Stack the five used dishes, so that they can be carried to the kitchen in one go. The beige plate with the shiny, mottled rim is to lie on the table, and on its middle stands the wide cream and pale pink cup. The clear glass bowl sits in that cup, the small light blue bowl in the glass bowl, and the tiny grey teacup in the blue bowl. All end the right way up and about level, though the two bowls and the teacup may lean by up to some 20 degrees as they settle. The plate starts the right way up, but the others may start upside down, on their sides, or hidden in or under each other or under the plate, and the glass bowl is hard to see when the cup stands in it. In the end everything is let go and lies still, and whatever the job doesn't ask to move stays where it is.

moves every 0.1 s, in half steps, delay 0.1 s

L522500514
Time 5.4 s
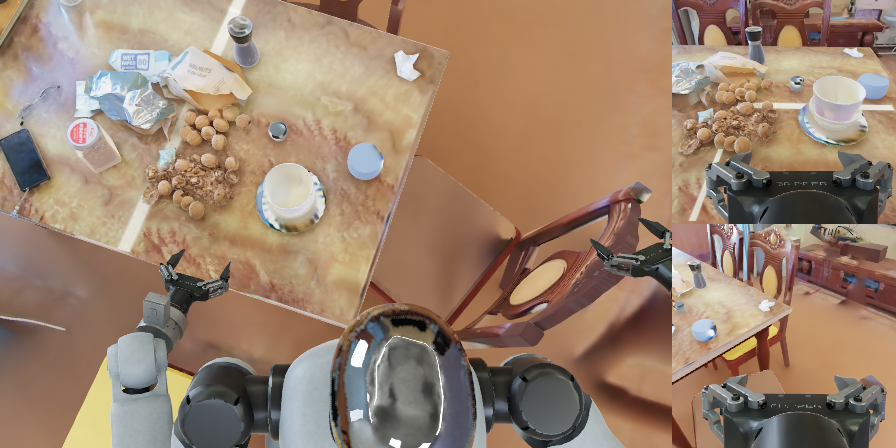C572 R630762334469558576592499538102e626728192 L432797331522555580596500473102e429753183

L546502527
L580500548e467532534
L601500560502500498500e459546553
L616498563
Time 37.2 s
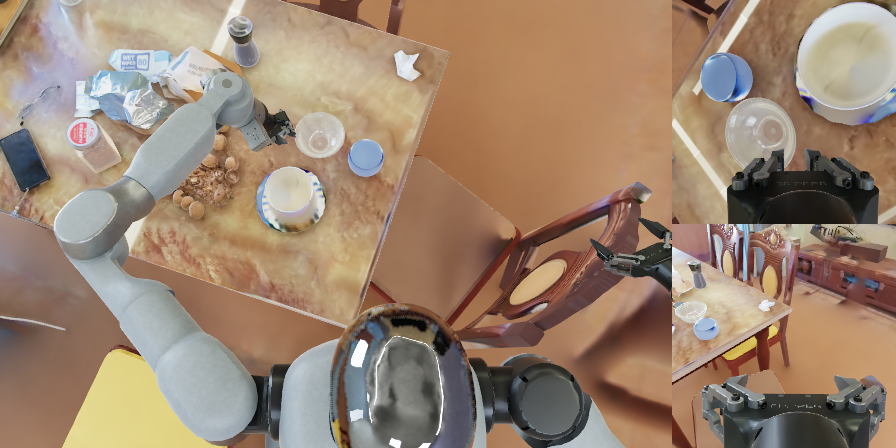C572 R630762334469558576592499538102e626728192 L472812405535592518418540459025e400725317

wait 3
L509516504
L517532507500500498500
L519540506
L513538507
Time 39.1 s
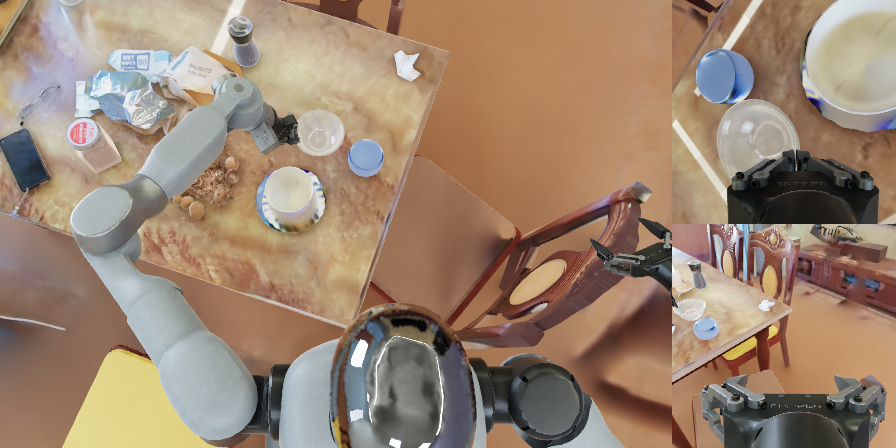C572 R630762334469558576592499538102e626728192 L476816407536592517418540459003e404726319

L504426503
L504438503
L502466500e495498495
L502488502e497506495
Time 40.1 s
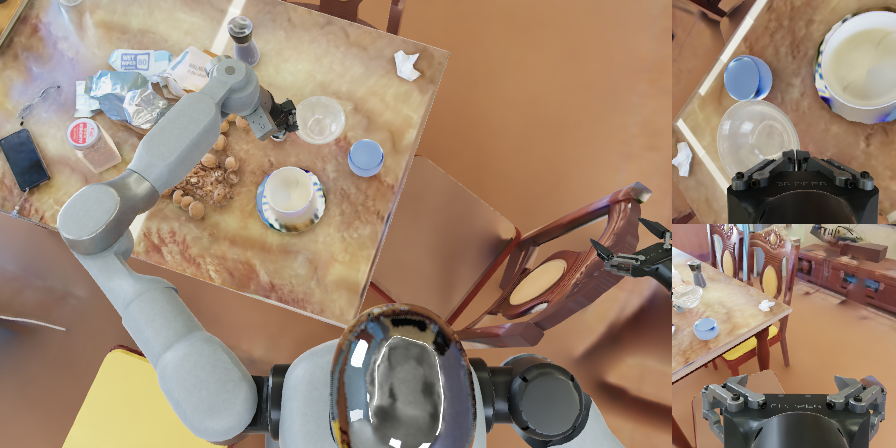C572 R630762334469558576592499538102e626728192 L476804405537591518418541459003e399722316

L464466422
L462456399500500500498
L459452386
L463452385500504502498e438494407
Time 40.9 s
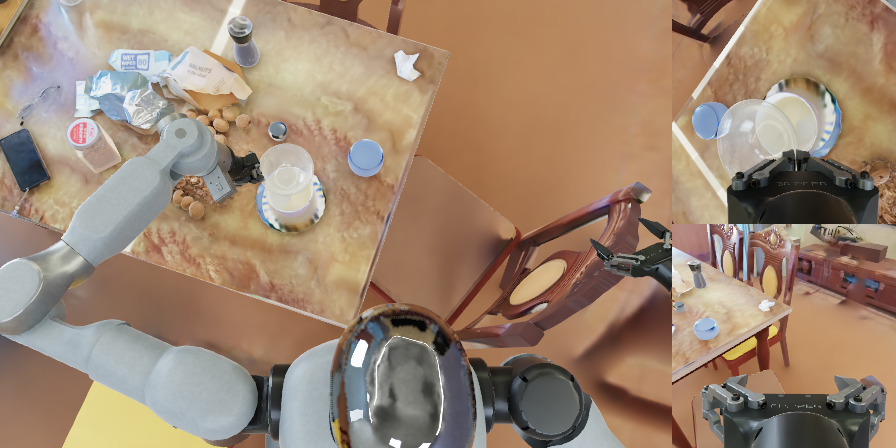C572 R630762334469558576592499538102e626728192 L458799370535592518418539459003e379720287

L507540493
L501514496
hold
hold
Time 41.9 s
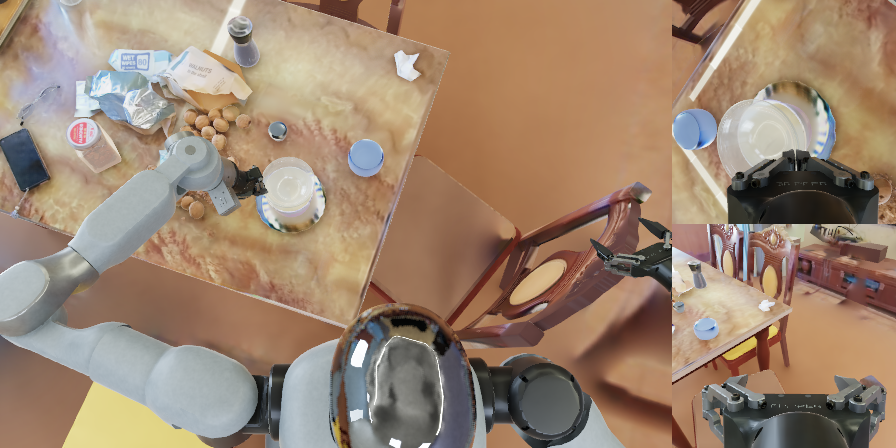C572 R630762334469558576592499538102e626728192 L459809369535592518418539459003e379722287

L500526500
L500516500500500500514
L500506500500498500511
L502502498500500500508
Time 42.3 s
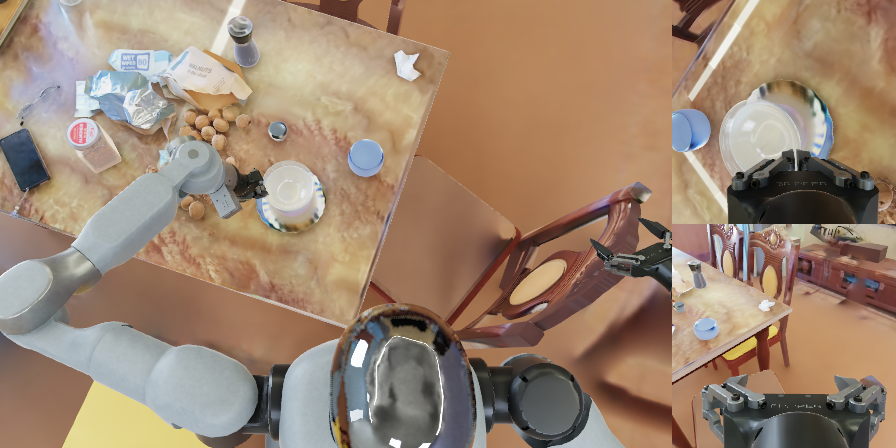C572 R630762334469558576592499538102e626728192 L459812370535592518418540459011e379723287

L501502496
L501502496
L501502496
hold
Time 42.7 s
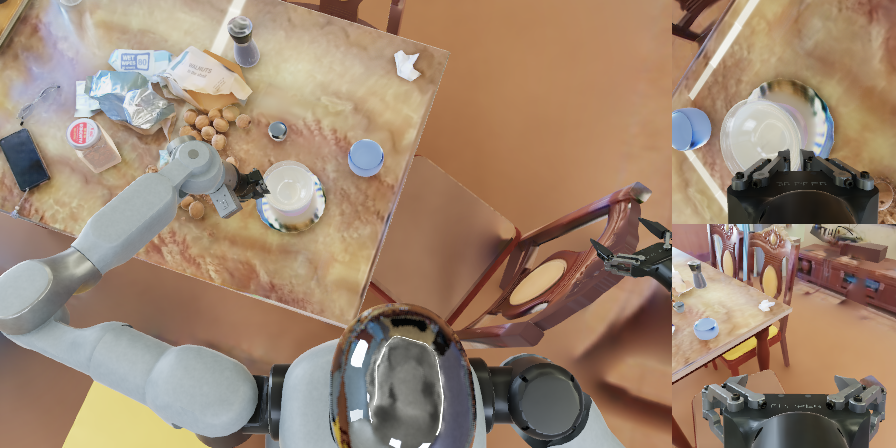C572 R630762334469558576592499538102e626728192 L459813369535592518418539459012e379723287

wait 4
L493480497
L485458493
L516452513498498508513
L553458531493498515513
L595472547491502517510
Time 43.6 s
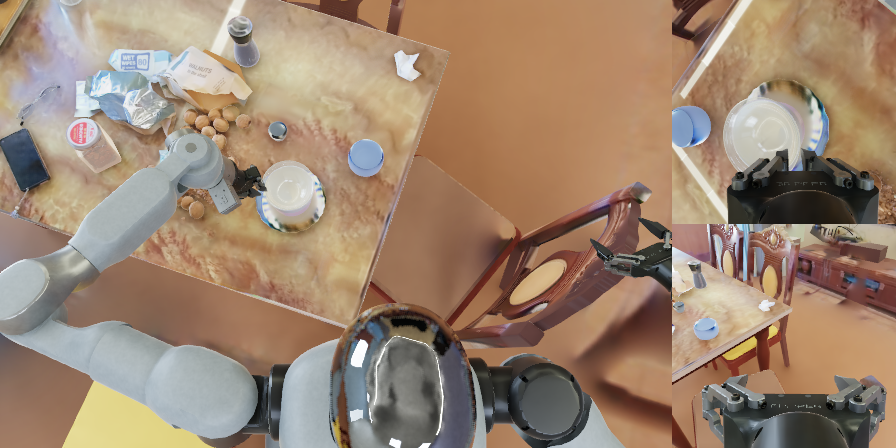C572 R630762334469558576592499538102e626728192 L463805370530594514416533458022e384722294

L594486561492500521500
L601496560490498522500
L598498562488498522500
L596504563488498522500
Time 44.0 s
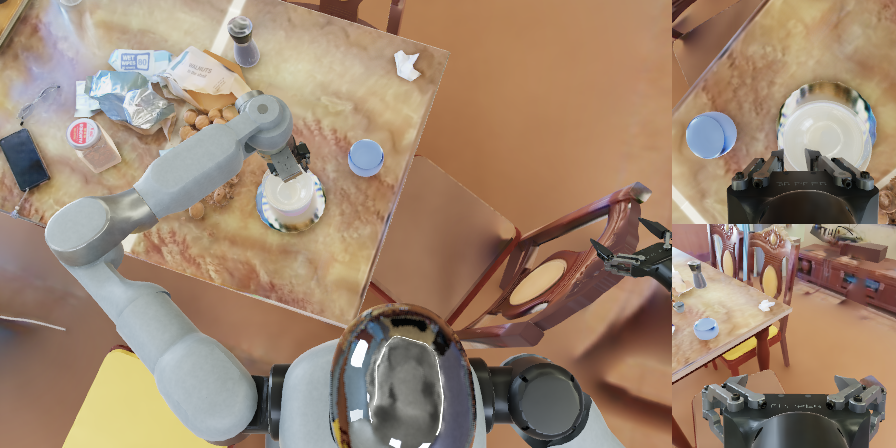C572 R630762334469558576592499538102e626728192 L484804381514599507411516457025e406723320

L594510565490496522500
L588528560490496522500e658474577
L581540556490494520500e664474560
L551540551495494517500
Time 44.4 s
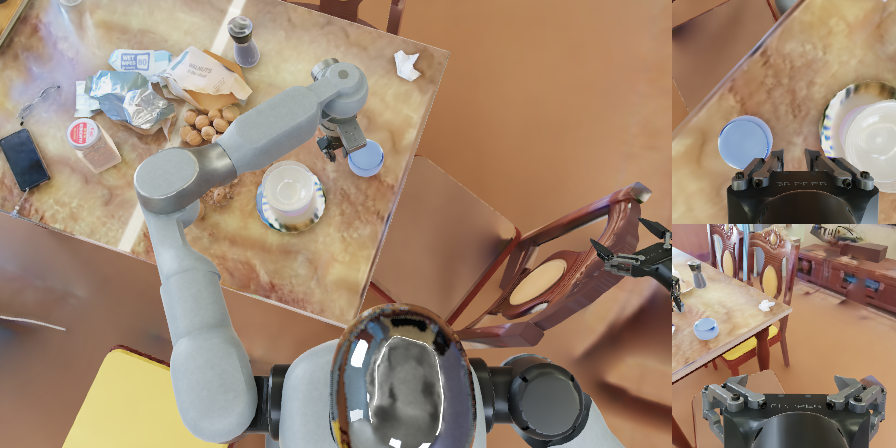C572 R630762334469558576592499538102e626728192 L505809392499600499410498457025e435721336

L533536539496496511500
L510520522497496506500
L500506508e520488504
L493498505e504484503
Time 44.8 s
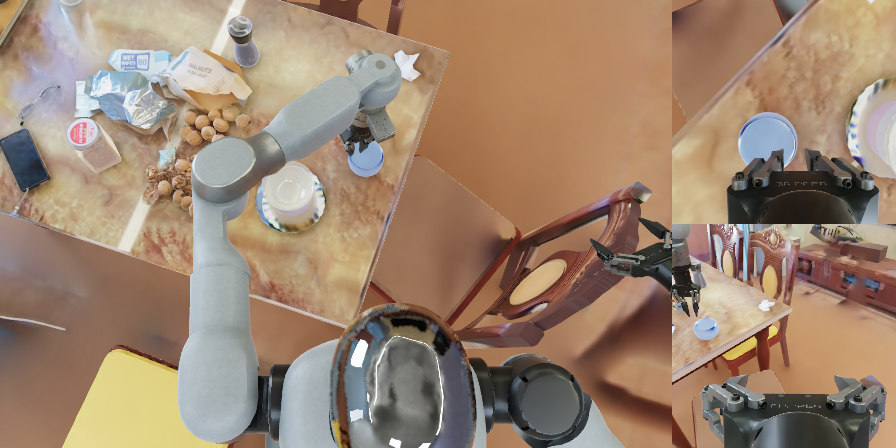C572 R630762334469558576592499538102e626728192 L510813396494600496411493456025e451721340

L495498505
hold
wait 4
L502518502
L502538500
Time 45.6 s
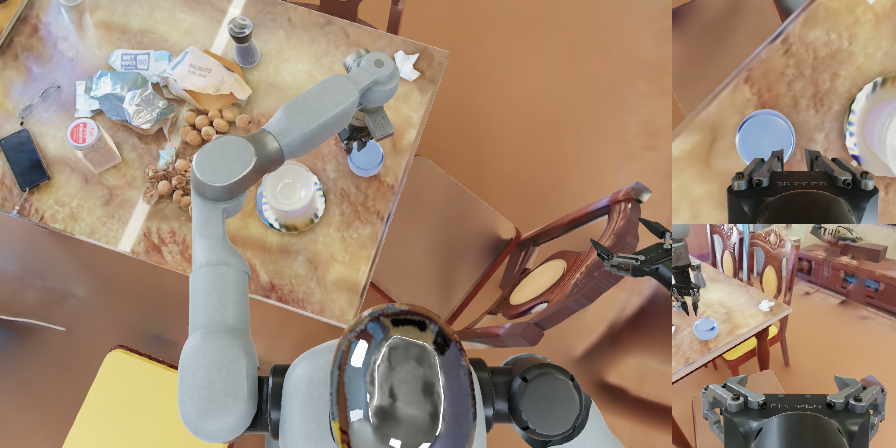C572 R630762334469558576592499538102e626728192 L510814397494600497411493455025e451720340

L499548496
L498544498e514500501
L498536500e516494501
L494532501
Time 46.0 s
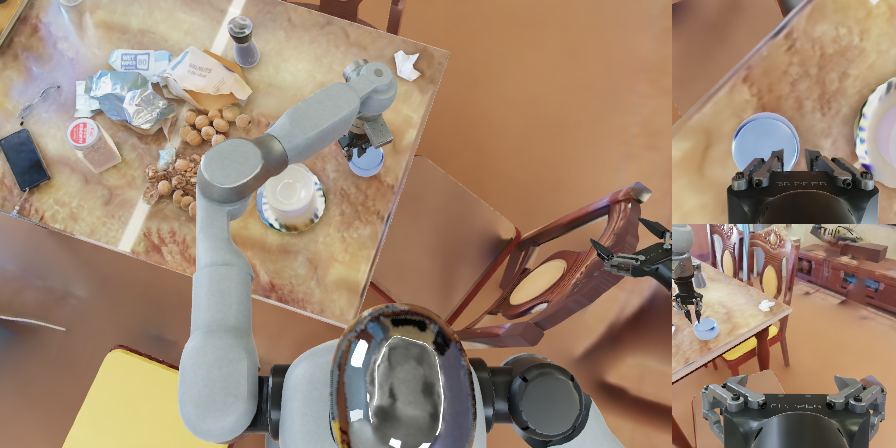C572 R630762334469558576592499538102e626728192 L510823396494600497411493455025e453722340

L496520499500500502474
L500510498500500502474
L502500500500502500484
hold
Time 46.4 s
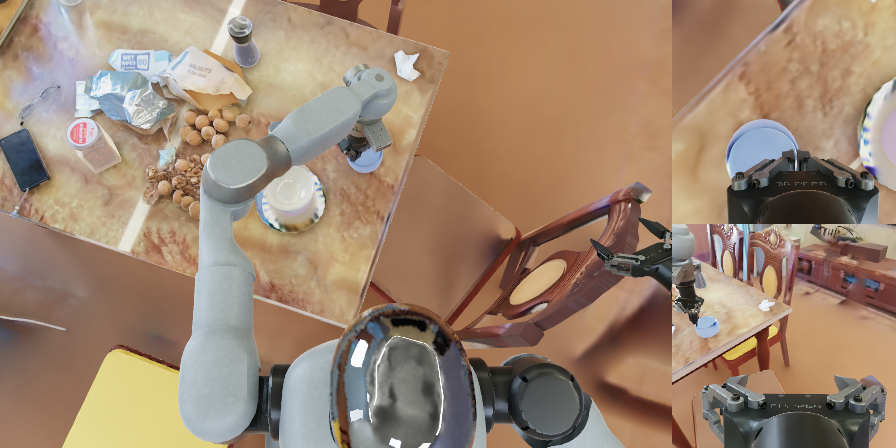C572 R630762334469558576592499538102e626728192 L509826396493600497411492455004e454723340

hold
hold
L500478498
L500456498
L504432503
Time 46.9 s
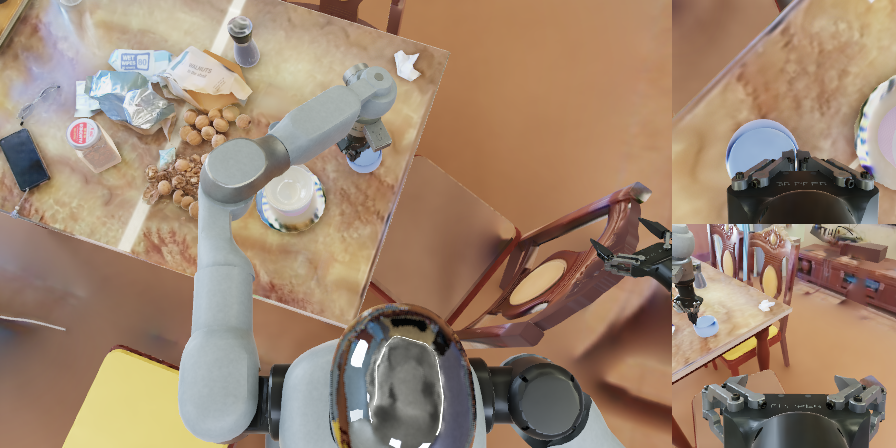C572 R630762334469558576592499538102e626728192 L509822396493600496411492455004e453720340

L504424501
L504430501e493444503
L502442498e498444502
L498468502
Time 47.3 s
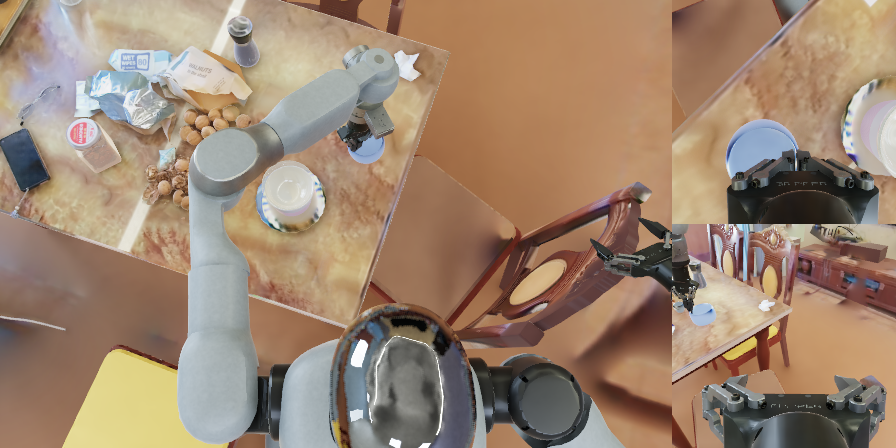C572 R630762334469558576592499538102e626728192 L509808396494600497411493455004e451713341

L500490498
hold
hold
hold
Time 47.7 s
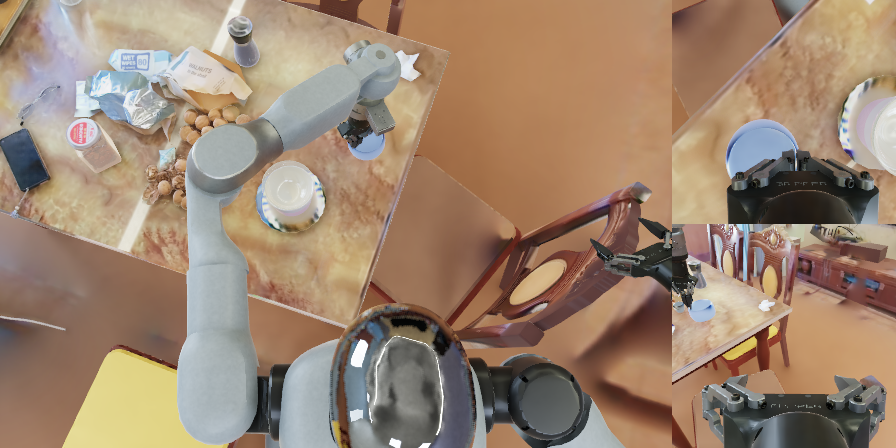C572 R630762334469558576592499538102e626728192 L509807396493600497411493455004e449709340

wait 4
L478492488
L455484477
L426470461499500504497
L411462446e413436475
L404460439497502504497e407428466
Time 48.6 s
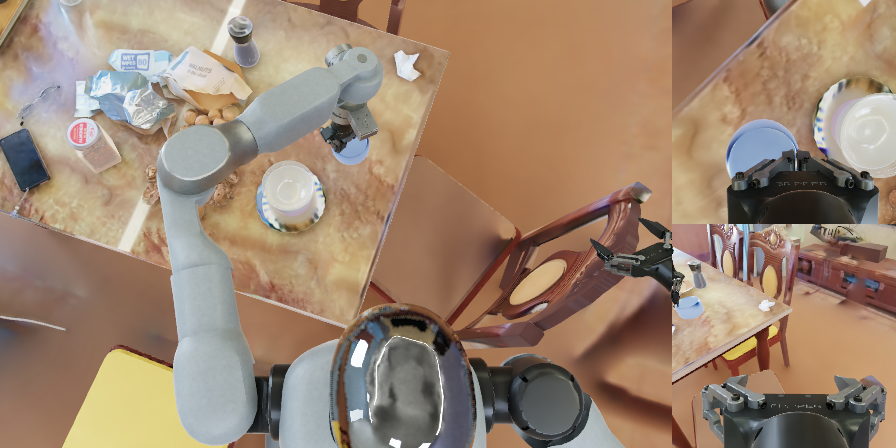C572 R630762334469558576592499538102e626728192 L495801389492600496412491454004e436704337

L399460440
L402462437497502504497
L402462437
L411496442497502504497e432458450
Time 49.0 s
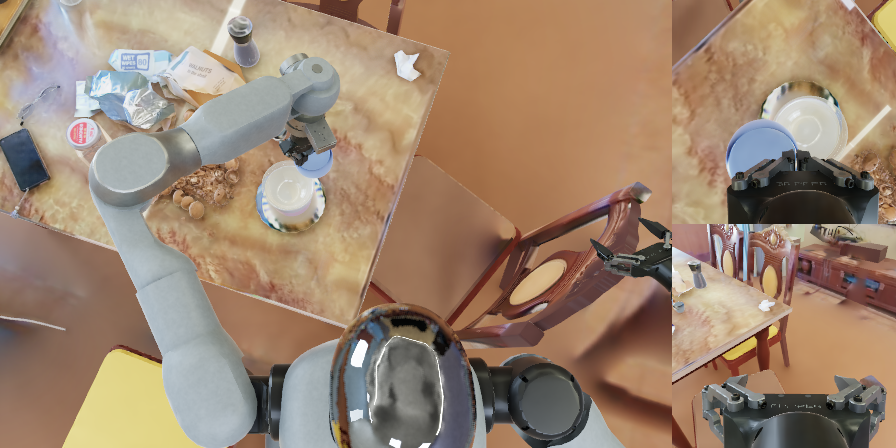C572 R630762334469558576592499538102e626728192 L474793377490599494412488454004e418694329

L418532448e451468460
L452556464
L482562486
L503538496
